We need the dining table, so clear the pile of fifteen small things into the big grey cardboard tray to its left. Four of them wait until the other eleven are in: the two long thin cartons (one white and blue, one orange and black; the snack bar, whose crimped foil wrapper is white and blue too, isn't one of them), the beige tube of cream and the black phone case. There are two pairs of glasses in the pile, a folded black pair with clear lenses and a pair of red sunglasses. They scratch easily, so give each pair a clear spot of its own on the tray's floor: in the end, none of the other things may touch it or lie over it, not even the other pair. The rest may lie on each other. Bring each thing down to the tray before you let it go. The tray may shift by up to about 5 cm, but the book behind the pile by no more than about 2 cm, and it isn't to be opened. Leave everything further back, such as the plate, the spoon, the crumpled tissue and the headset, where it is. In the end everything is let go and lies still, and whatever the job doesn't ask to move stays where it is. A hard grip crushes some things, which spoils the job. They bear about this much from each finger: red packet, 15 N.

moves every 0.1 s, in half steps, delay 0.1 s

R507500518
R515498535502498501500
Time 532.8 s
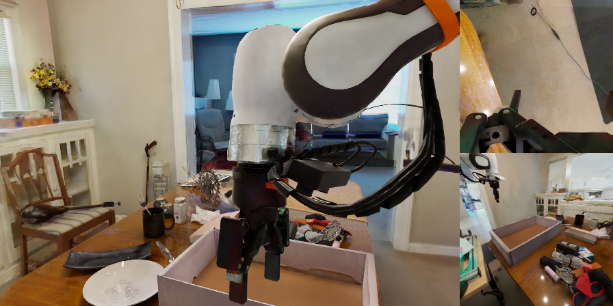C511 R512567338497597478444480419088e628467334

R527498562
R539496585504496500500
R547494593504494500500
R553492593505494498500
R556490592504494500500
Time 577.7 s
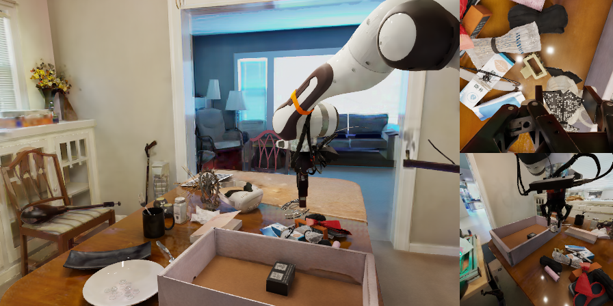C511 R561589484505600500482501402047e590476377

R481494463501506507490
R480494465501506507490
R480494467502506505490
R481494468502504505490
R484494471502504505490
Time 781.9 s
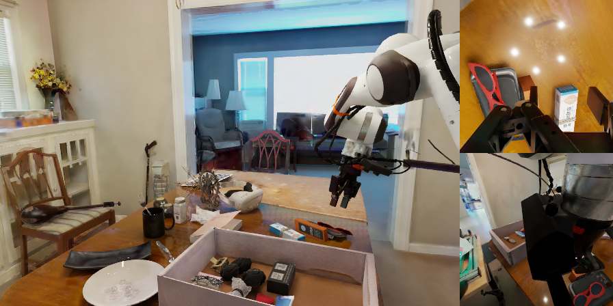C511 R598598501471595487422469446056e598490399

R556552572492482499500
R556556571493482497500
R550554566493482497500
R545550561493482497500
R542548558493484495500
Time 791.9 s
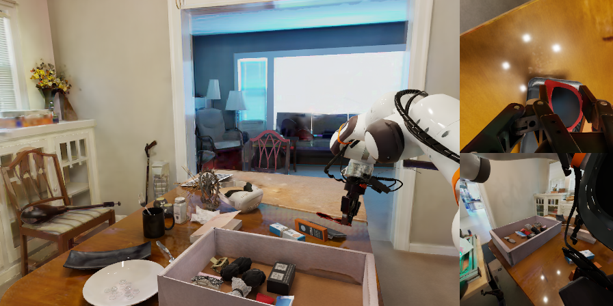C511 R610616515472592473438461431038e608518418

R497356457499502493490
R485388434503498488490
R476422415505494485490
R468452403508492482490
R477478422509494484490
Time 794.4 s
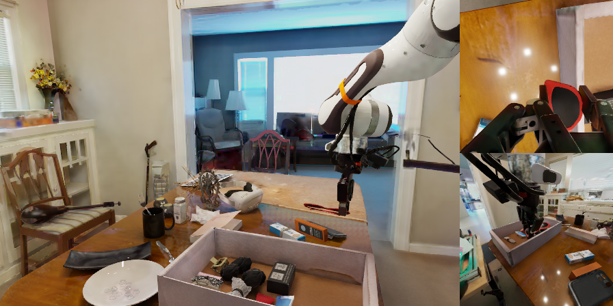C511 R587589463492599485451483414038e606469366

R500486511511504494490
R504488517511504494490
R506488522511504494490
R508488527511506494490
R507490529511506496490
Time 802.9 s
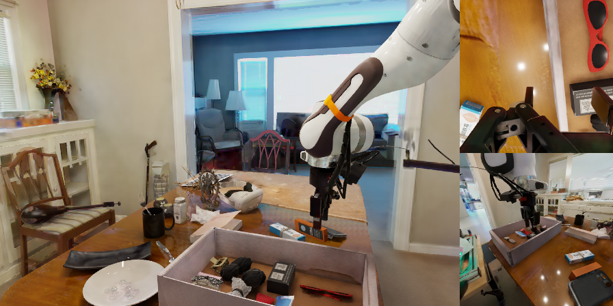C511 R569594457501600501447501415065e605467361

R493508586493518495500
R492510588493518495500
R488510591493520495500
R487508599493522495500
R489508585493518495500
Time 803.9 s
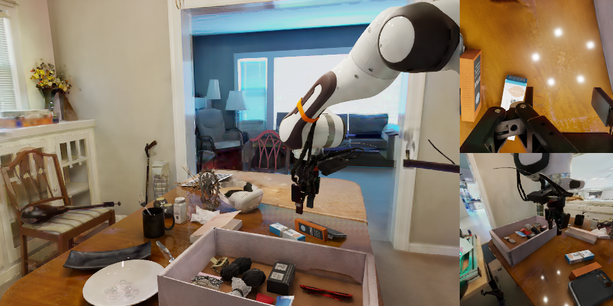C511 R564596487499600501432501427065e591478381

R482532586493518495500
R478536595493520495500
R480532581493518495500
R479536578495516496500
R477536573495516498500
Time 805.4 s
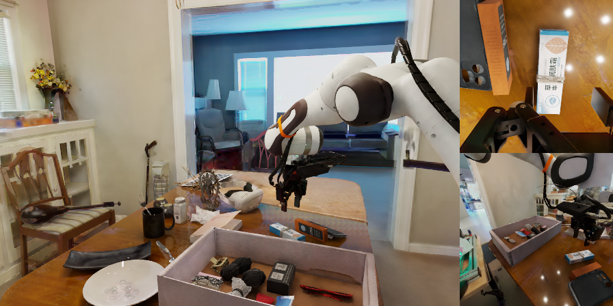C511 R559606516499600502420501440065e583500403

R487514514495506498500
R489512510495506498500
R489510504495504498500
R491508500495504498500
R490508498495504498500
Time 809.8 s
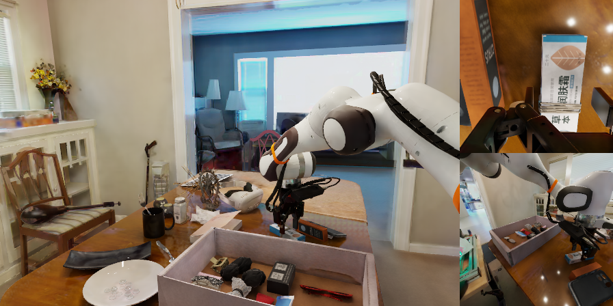C511 R559629517504600498419502442065e579515410

R489522515505502509500
R490520513505502509500
R490518513505502509500
R490518513505502509500
R490516513503502508500
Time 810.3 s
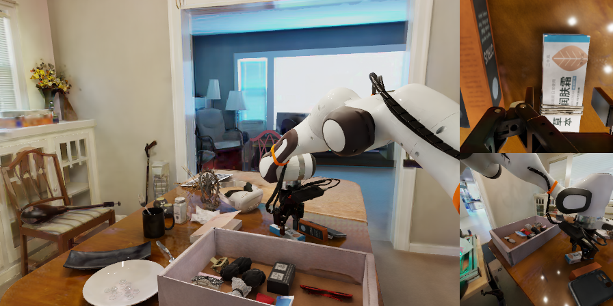C511 R559630517504600498419502442065e579515410

R490516513503502508500
R493516512504500506500
R495512511
R497506507
R497502503
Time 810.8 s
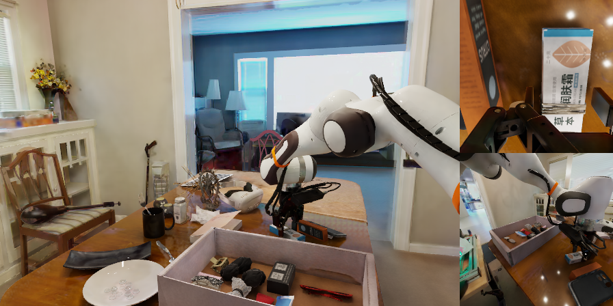C511 R558632518501600500418501443065e580516411

R497498501
R497496501
R499496502
R499496502
hold
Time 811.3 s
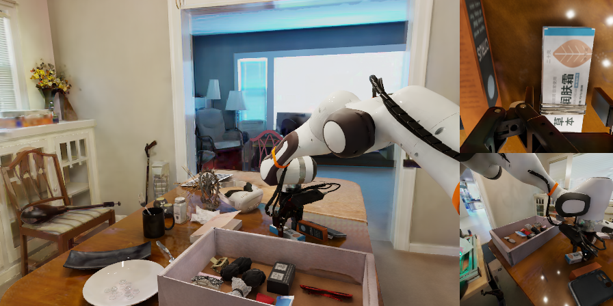C511 R557632519501600500418501442065e580517411

hold
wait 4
R501500498498500499460
R501500498498500499460
R501500498498500499460
R501500498498500499460
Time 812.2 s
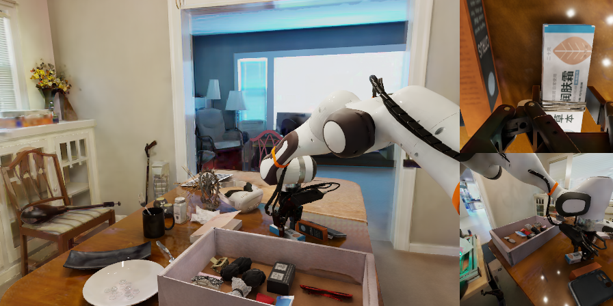C511 R557632519500600500419501442047e580517411

R502500496498500499460
R502500496498500499460
R502502496498500499460
R503502499498500499460
hold
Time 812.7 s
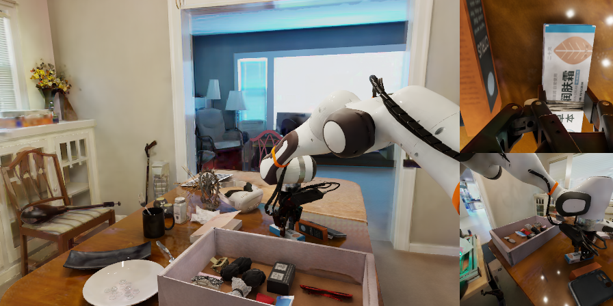C511 R557632519500600500419500442041e580517411

hold
hold
hold
R502486501
R502470501
R502450501
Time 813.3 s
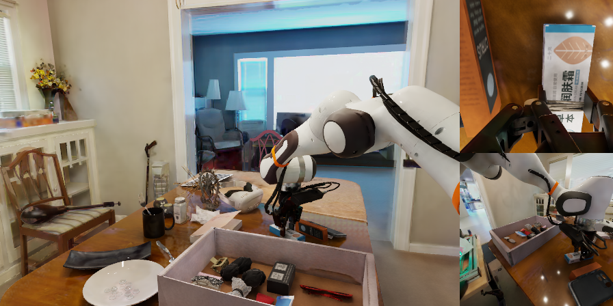C511 R557631519501600499419500442041e580516411

R502430501
R500398496
R500372489
R498350479
R498338469
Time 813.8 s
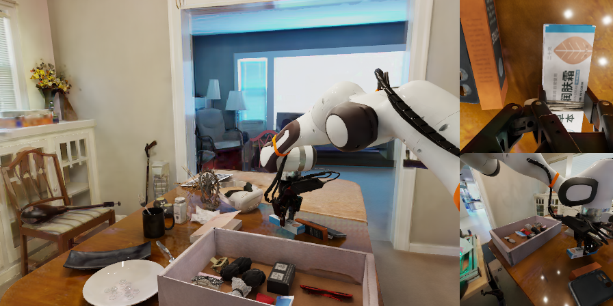C511 R557619520500600499419499442041e581512409

R491348437501508498490
R485366406501514498490
R481406380499518497490
R481438365497520497490
R485458360497520497490
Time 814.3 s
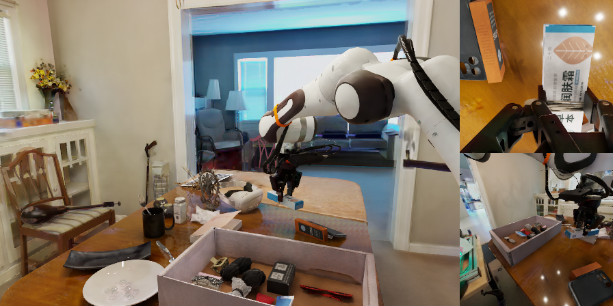C511 R553595513499600500416499445041e582498400

R497476392499514497490
R498478399503514499490
R499480408505514498490
R497480411507514499490
R495480417506512501490
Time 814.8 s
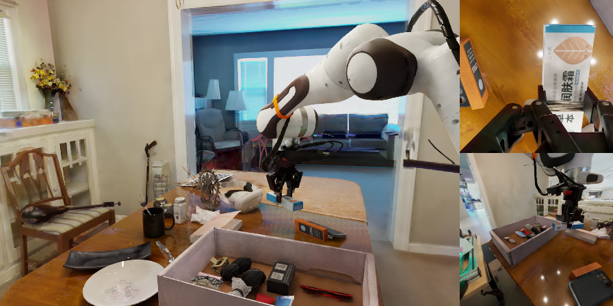C511 R550591497501600497412499452041e583487390

R496482430506510501490
R500484441506508501490
R502486451506508501490
R502488455508508501490
R501488459508506501490
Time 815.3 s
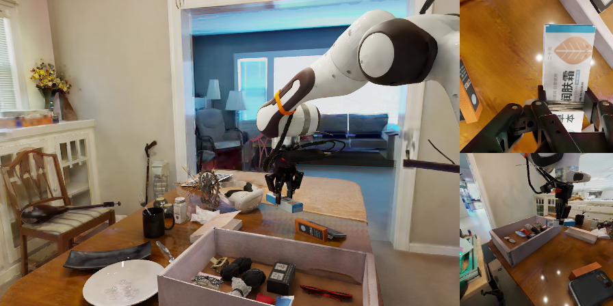C511 R548589488501600496410499456041e585481383

R500488461509506500490
R499488462507506499490
R499488462506506501490
R499490467506506501490
R503492473506504501490
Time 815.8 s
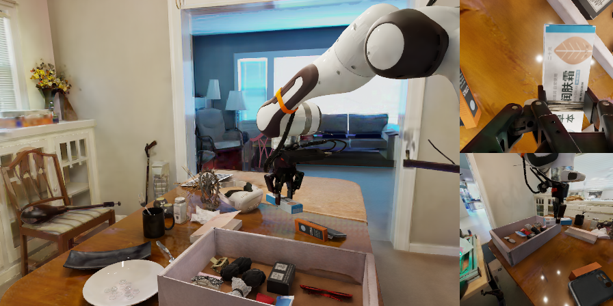C511 R547588484501600497409499458041e586479380

R503494479508504501490
R504494482508502501490
R503494484506502501490
R503494484506502501490
R503496484
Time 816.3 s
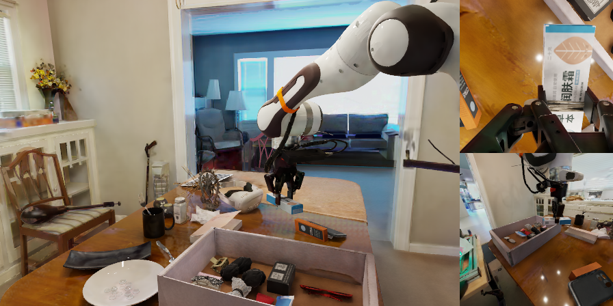C511 R547587483501600498409500459041e587478379

R505500485
R506504487
R505504493
R503504499
R500502504
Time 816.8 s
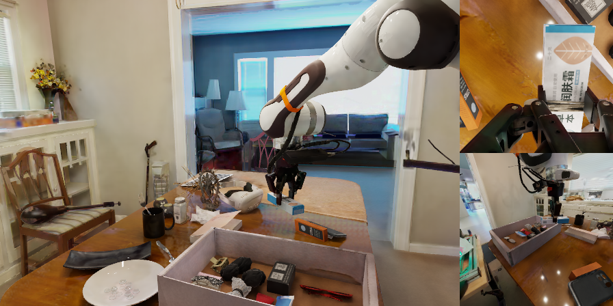C511 R547587481500600500409500460041e588476376

R498502505
R498502505
R498502505
R498502505
R498502505
R498502505
R498502505
R498500505
R498502505
R498500505
R498502505
R498502504
hold
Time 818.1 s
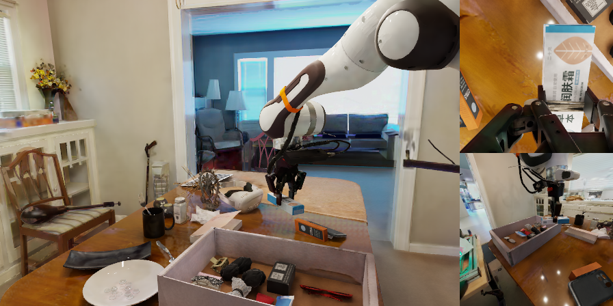C511 R547587481500600500409500460041e588476377

hold
hold
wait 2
R497500486500508500490
R496500474500514500490
R489502449500528500490
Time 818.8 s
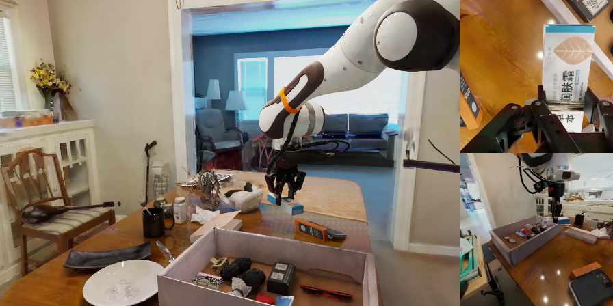C511 R547587481501600500408500461041e588477377

R486504426500536500490
R485506406500544500490
R488504394502550501490
R490502389501552503490
R492500385503554503490
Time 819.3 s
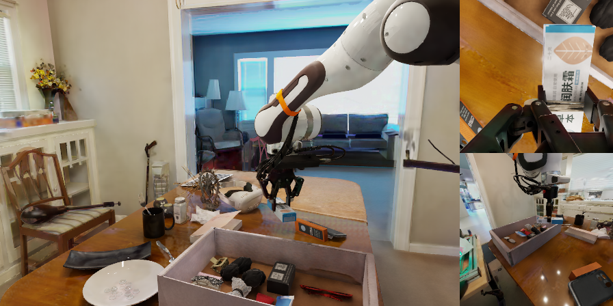C511 R543589471502600499401502485041e588475373

R493500386503554503490
R493500386503556503490
R494508390503554503490
R493514396503554503490
R494538408503544503490
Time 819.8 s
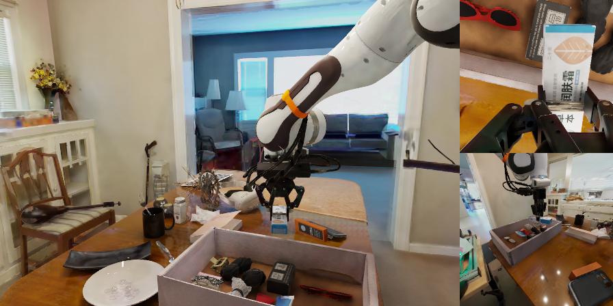C511 R539591455502600499402502519041e593470365

R497558418503534503490
R500558435501522503490
R501570457501512503490
R499578478501506503490
R495584491
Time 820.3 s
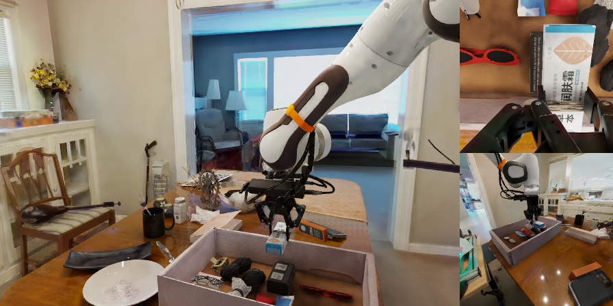C511 R538600445502600499407502536041e594470363

R494574493
R494568493
R495558491
R499552493
R501546494
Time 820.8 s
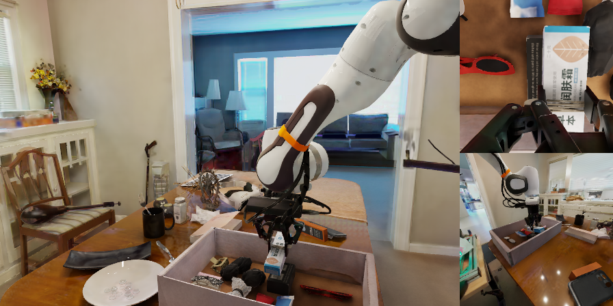C511 R537611445502600500408502538041e587473367

R504542491
R506536487
R507532484
R510536482
R511538481
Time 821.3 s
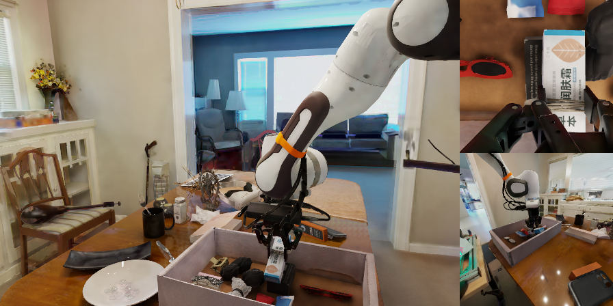C511 R537615445502600500408502538041e585474368

R511542481
R511546481
R511546481
R511546481
R511546481499498502514
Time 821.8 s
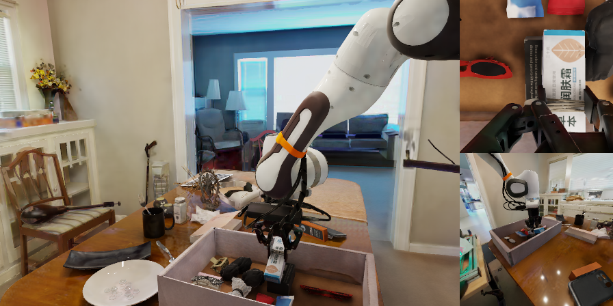C511 R537615445501600500407501538041e585474369

R511546481499498502512
R511546481499498502512
R510540482499498502506
R505520489
R501496498
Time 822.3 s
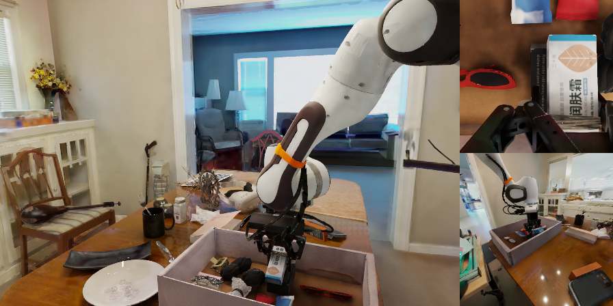C511 R538622442502600500407502537053e582476370

R497482503
R497478503
R496480500
R497484497
R499492493
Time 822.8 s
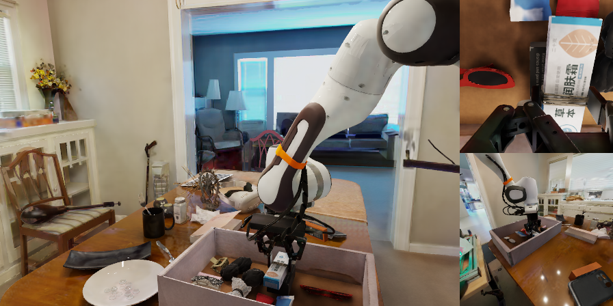C511 R538621443500600501407500537053e583476370

R504498491
R506502492
R506504492
R504502495
hold
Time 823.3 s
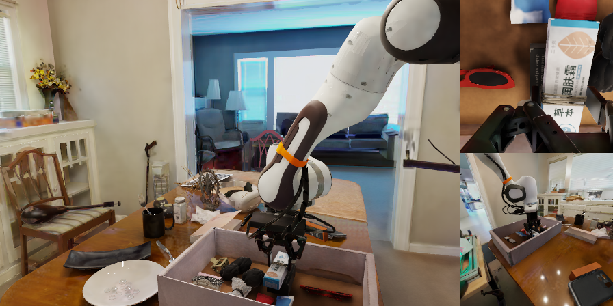C511 R538620443500600500407500537053e583475370

hold
hold
hold
R499476502
R499454502
R497424501
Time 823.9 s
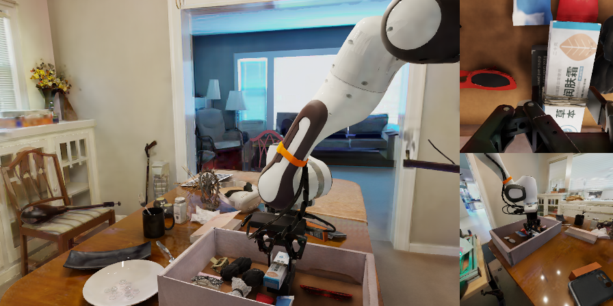C511 R538620442500600499407500537053e585475369

R499400502
R503376508501502498492
R506362516503500499492
R518392543503490497494
R532428566503478497500
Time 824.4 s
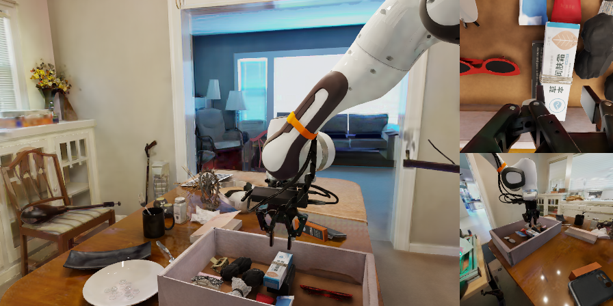C511 R538599443499600498406499535044e595469363

R537466575503474497500
R542496588502470495500
R543508595502468495500
R539514605501466494500
R537516610500466496500
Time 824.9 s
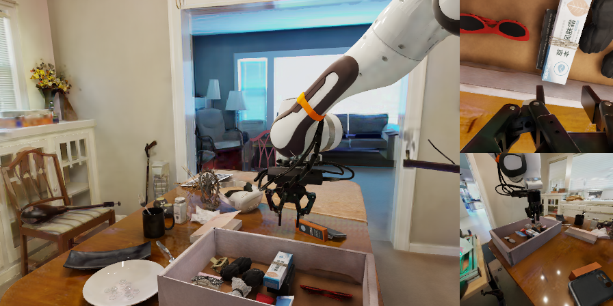C511 R546593453498600500402499519044e598469363

R537518615500466496500
R536518616500466496500
R524518589500476496500
R522518588502476496500
R523516591502472496500
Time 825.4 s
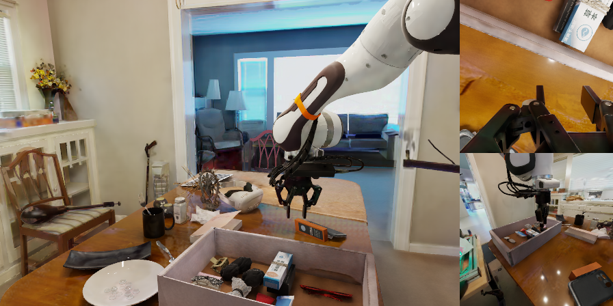C511 R554593468499600499400499500044e594472370

R531516603502468496500
R539516611500468496500
R541518616500466496500
R538522617500466496500
R522522590502474496500
